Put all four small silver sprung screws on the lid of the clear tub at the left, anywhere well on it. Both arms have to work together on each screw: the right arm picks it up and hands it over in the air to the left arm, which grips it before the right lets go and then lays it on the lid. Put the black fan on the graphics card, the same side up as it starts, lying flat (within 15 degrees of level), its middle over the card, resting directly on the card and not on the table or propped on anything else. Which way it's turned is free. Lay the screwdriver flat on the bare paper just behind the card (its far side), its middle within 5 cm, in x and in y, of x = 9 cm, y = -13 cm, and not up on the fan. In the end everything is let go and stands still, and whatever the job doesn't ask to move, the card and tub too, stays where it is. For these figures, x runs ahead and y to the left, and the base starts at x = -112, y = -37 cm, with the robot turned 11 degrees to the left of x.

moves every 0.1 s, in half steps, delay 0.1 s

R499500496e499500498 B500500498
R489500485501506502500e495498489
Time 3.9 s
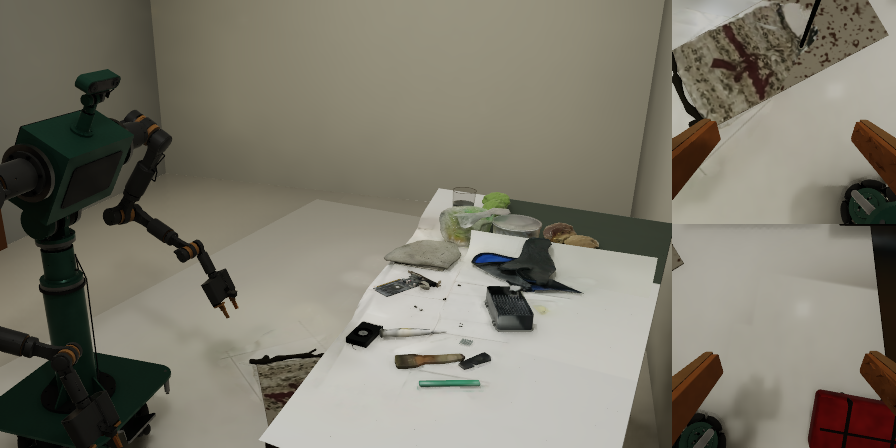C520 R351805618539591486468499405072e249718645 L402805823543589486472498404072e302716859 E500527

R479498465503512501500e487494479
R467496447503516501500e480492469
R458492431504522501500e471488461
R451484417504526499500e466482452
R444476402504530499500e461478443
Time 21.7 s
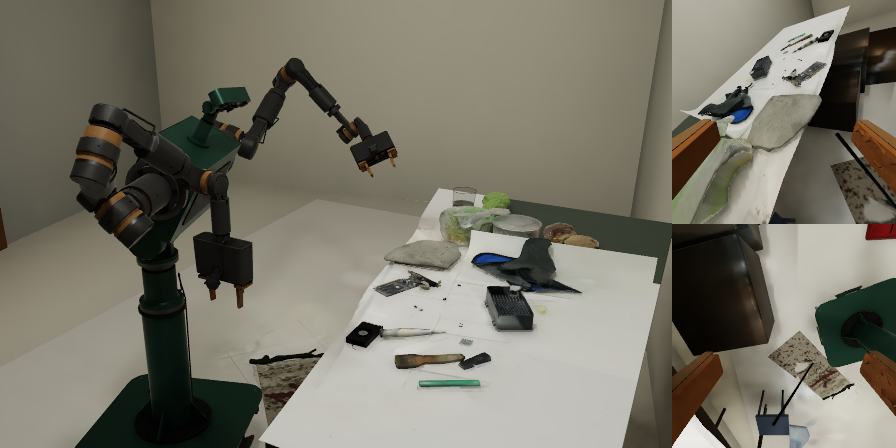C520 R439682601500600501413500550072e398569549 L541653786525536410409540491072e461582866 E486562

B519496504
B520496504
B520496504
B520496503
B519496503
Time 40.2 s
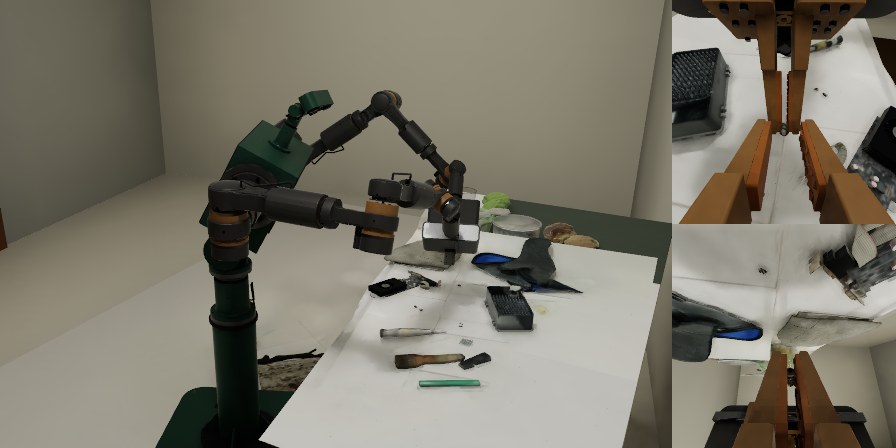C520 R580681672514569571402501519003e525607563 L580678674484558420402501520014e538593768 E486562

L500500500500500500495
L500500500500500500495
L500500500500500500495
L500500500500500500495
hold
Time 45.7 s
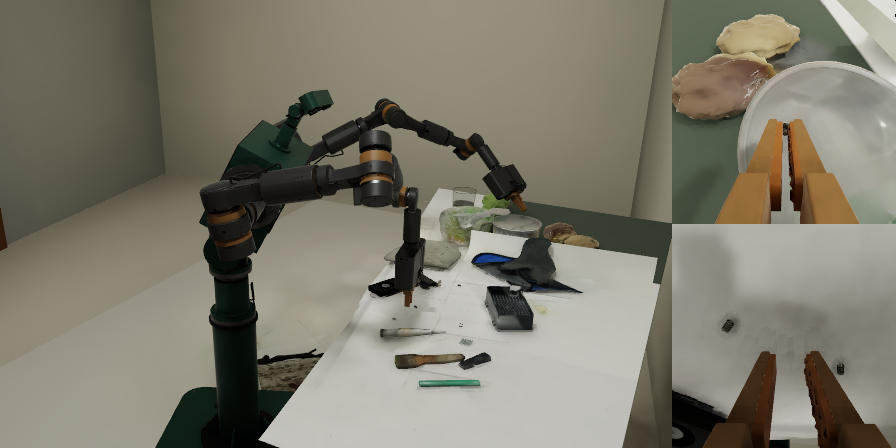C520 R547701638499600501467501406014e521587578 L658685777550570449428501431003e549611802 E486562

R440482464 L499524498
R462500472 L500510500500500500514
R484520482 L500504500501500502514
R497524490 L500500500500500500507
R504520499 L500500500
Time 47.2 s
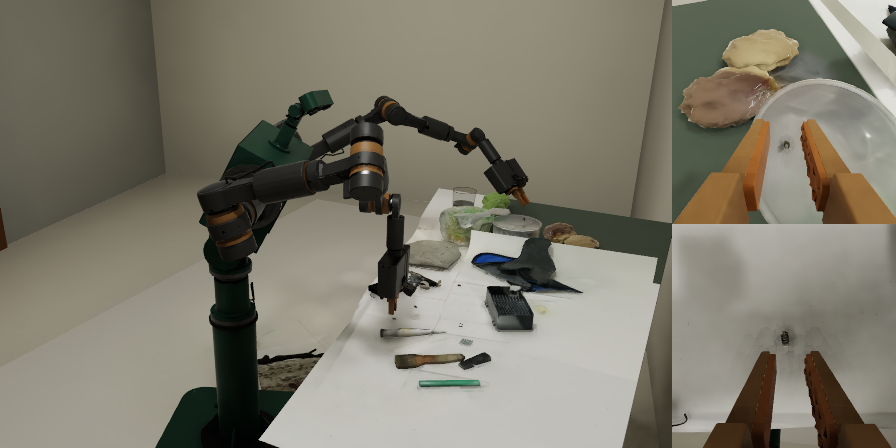C520 R538703631500600501466501406014e517583573 L659679777550569448428501431016e549608802 E486562

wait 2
R501504497500486500500
R505506496500470500500
R506506498500470500500
R504504499500474500500
R506510500500486500500
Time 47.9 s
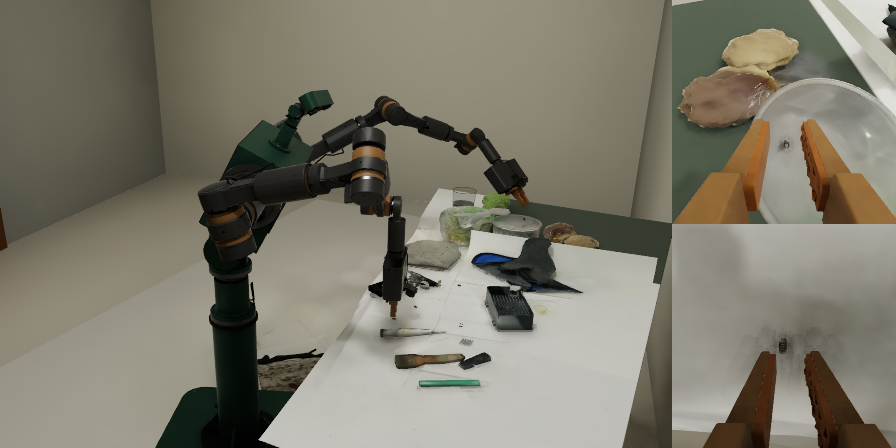C520 R538704630500600501484500401014e518585572 L658679777550569448428501431016e549608802 E486562

R509518501
R507520502
R506516505
R505512503
R503508501
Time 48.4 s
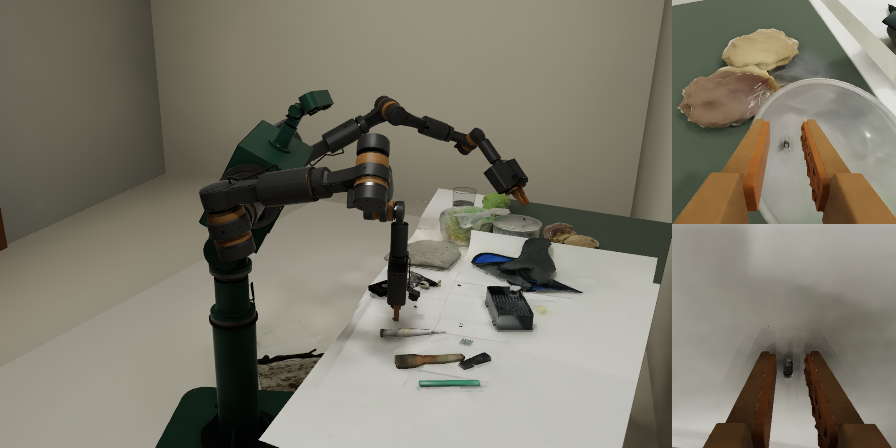C520 R540708631500600501488501401014e520588573 L658679777550569448428501431016e549608802 E486562

R500506500
R500506500
hold
hold
hold
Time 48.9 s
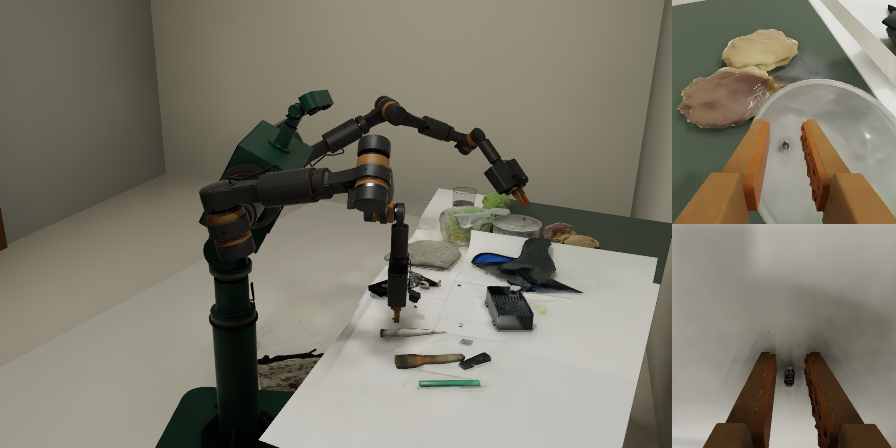C520 R541708631500600501488501401014e521588573 L659679776550569448428501431016e548607802 E486562

hold
R499500498500500500495 L494478495
R500500500500500500495 L490454488
R502502499500500500495 L463454457
R500502500500500500495 L435468428
R500502500500500500495 L421472410
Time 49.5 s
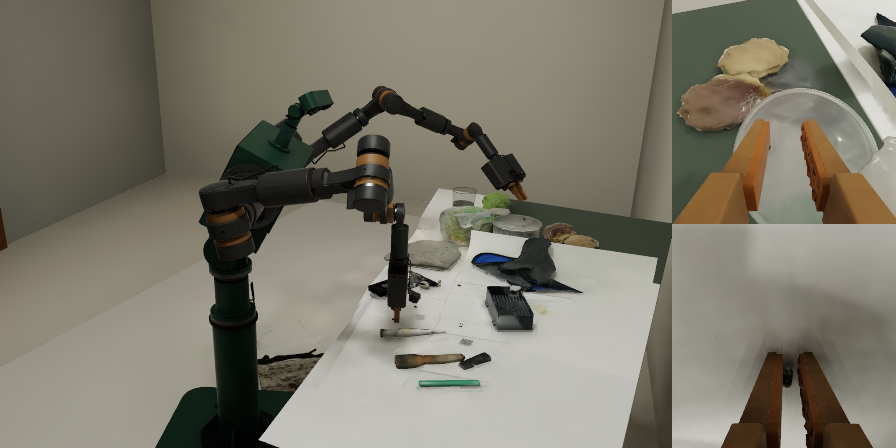C520 R540708630500600500488500401005e520588573 L653674770550570449428501431016e545596799 E486562

R497502499 L419476411
L416484409
L419484411
R503476503 L420488408
R504452505500500500507 L420490408
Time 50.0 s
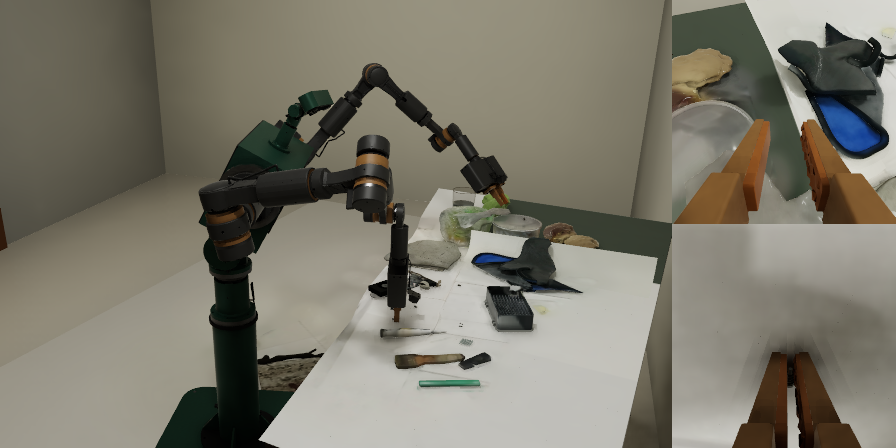C520 R540708630500600500488500401003e520588572 L632669747550570449428501431016e533576792 E486562

R520448523511522507500 L419492406496524499500
R535456537521544514500 L421492404491546499500
R553466554530560520500 L424496407491550499500
R563474564533570523500 L426500406493550498500
R566478567535574524500 L426502406491548499500
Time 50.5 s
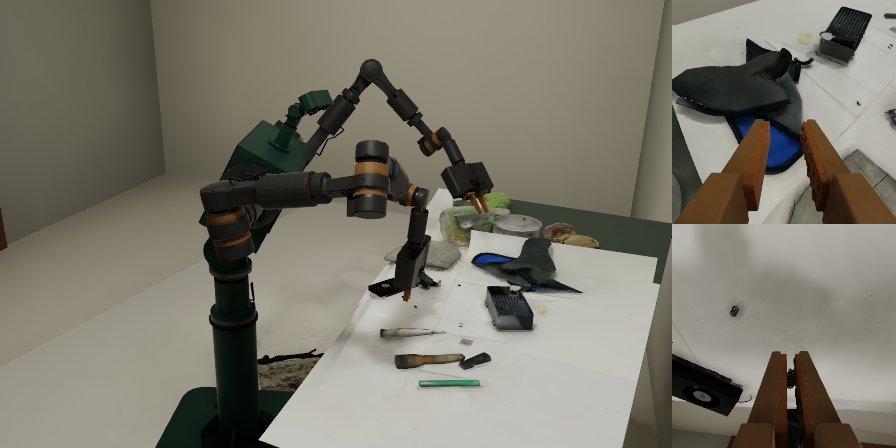C520 R549696639491598519453512412003e520590567 L610668721532566432410499457016e530573791 E486562

R566476567535574524500 L425504404491548499500
R568476567535574524500e509518501 L425506404493550498500
R567476567535574524500e507508508 L426506406493550498500
R568478562533574525500 L435508414491548499500
R566478563533572525500 L443512420491548499500
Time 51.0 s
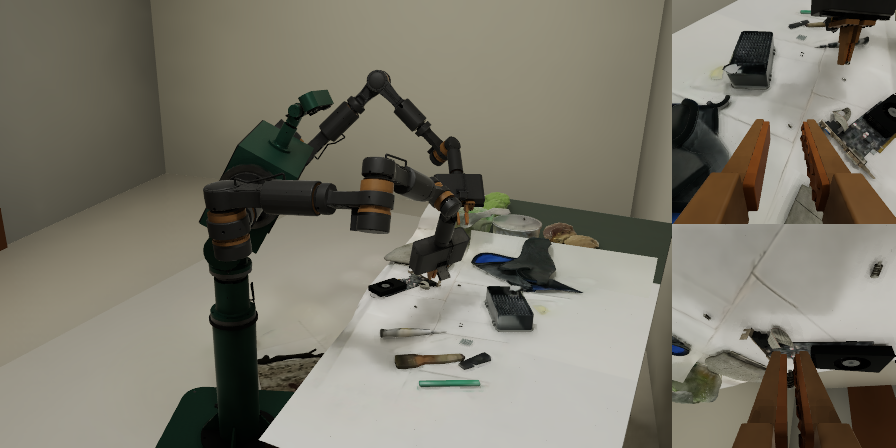C520 R567689657497583556406516471003e523597566 L590668696498560420400499502016e535580784 E486562

R553480554530562522500 L458520434496526499500
R544482547524552517500 L472526444500508500500
R527484531514530510500e502490518 L480526452
R513484521506512504500 L488530456
R509480516 L490524470
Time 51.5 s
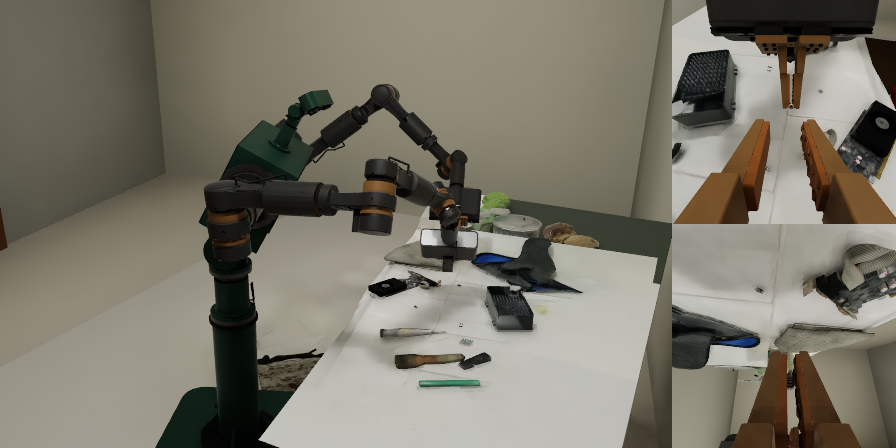C520 R578684670514570571402501518003e524598568 L582673680484558420402500520016e538589774 E486562

R504478513 L494516481
R502486508 L499506492
R501496504
hold
hold
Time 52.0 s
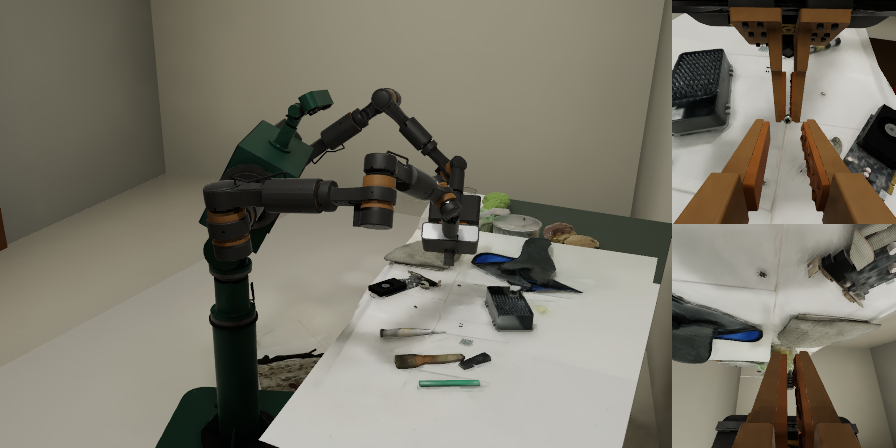C520 R579681672514569571402501519003e524596570 L581675676484558420402500520016e539592771 E486562

hold
L496506495
L494512487
L494510487
L497508490
L499506492
L498508492
